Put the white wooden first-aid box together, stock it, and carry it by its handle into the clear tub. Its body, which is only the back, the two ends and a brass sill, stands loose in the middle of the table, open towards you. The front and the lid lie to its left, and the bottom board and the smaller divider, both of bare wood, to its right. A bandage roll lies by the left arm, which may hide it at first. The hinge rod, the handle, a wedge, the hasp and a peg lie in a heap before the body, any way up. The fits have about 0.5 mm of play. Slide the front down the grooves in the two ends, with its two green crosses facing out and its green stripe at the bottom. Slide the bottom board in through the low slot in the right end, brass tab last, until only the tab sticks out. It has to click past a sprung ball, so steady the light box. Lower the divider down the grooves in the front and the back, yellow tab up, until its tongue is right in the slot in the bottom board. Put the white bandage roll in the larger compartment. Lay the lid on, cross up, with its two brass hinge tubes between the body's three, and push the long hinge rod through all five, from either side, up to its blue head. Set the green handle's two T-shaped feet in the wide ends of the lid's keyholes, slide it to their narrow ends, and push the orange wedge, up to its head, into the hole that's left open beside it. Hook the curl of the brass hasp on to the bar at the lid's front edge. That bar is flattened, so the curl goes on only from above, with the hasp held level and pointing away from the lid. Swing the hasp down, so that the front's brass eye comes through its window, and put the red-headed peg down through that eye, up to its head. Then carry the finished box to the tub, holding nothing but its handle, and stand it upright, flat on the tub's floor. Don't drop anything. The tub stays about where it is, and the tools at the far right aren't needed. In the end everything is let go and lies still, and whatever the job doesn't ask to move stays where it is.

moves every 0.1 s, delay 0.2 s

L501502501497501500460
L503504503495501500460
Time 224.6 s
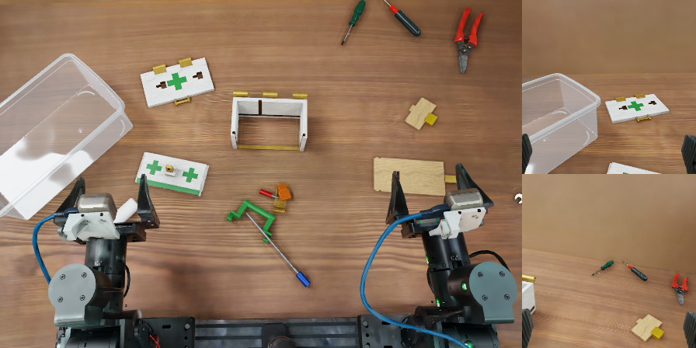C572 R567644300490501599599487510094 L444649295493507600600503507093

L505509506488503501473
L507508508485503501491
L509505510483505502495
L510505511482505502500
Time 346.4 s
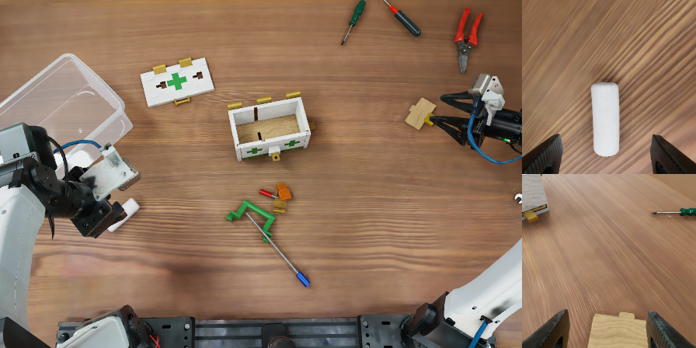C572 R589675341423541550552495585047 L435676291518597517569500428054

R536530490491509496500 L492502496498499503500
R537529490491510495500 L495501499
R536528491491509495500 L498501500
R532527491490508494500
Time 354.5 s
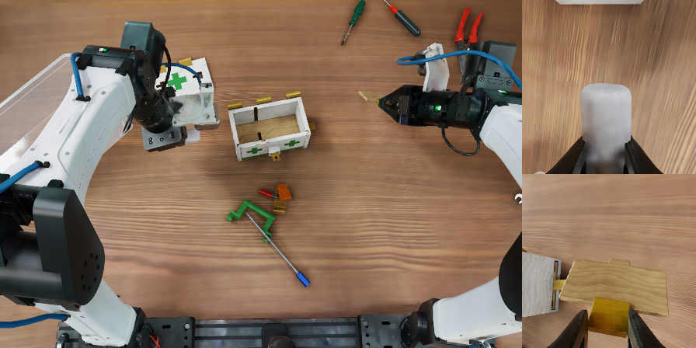C572 R560668341452576545587548513024 L466671322518598505521502402020

R483472506488525502500 L503500501
R482474505488525502500 L503500500
R482478505488524502500 L502500500
R482483506487524503500
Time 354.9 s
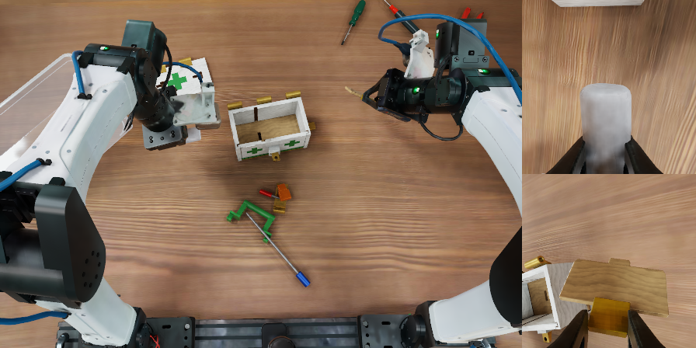C572 R551663341458583538586549487024 L467671323518598505519502402020

R482489506485524503500
R481493505484524503500
R480494505485524502500
R479493505486524502500
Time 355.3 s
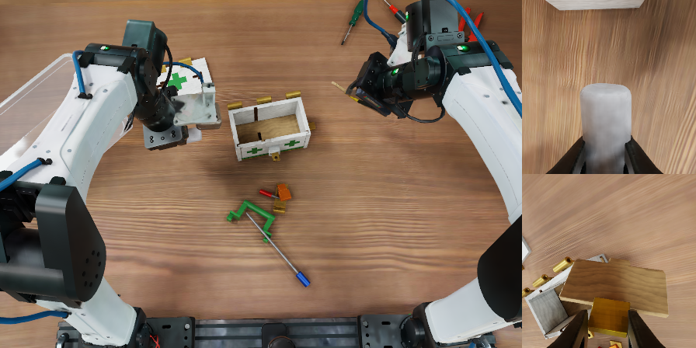C572 R543660340462588529579547462024 L467671323519598505518501402020

R479494505486524503500
R479495505485524503500
R479497505485523503500
R478498505485523503500
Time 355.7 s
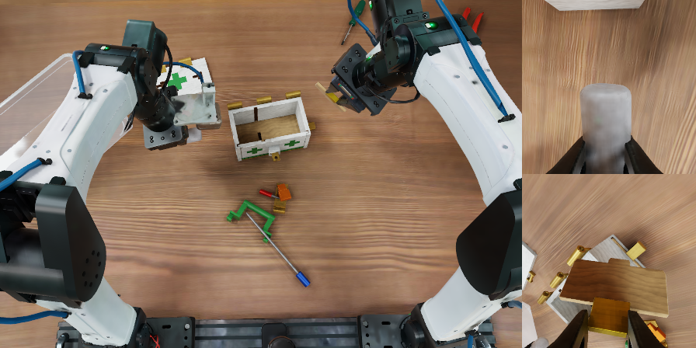C572 R534659339464591519568540438024 L467671323519598505518501402020

R477500505485523503500
R476500504485522503500
R475502504485522504500
R473503503485522504500
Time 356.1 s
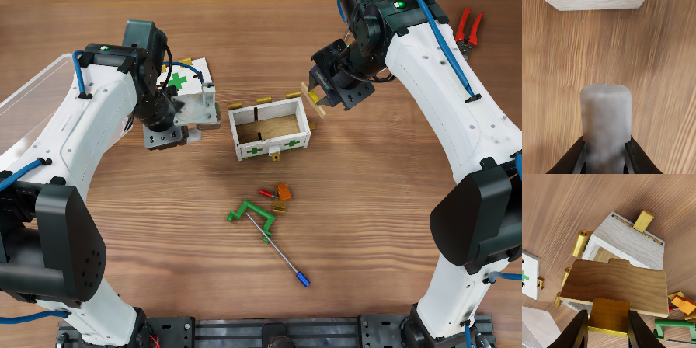C572 R526660339465593509553527420024 L467671323519598505518501402020

R472504502484522505500
R473505501484521505500
R481503501489516504500
R484504501491513503500
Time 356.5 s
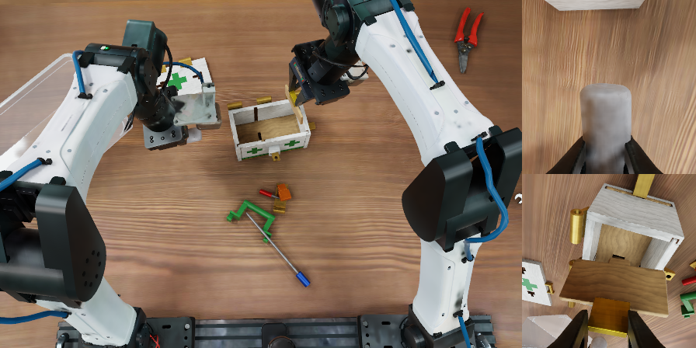C572 R517662338463593499535513407024 L467671323519598505518501402020

R486503501493511503500
R486505501493510503500
R491504501495507502500
R493504500497505501500
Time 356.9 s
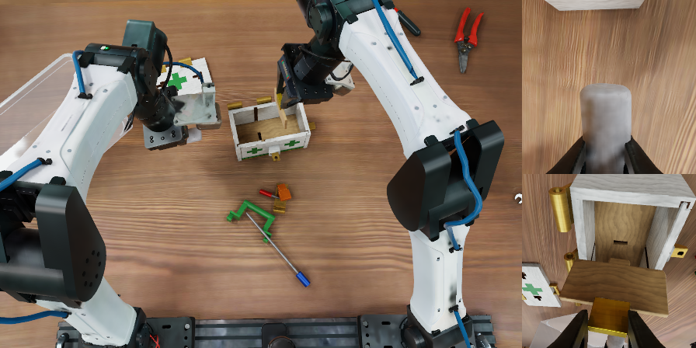C572 R513664337461592495524505403024 L467671323519598505518501402020

R494503500499504501500
R493504499499503501500
R495505499
R497508497
